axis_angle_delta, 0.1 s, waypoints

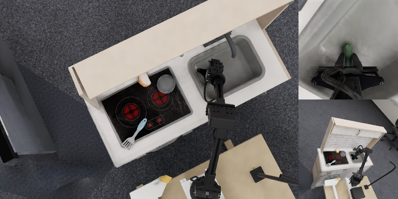R 346 -207 16, 0 -1 -100, -65 -76 0, 18. Camera 196 121 1498, 11 -6 -99, -40 -92 1

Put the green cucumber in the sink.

position: 0.0 0.1 0.0; rotation: -0.94 -0.13 0.30 0.1; gripper: 3.6
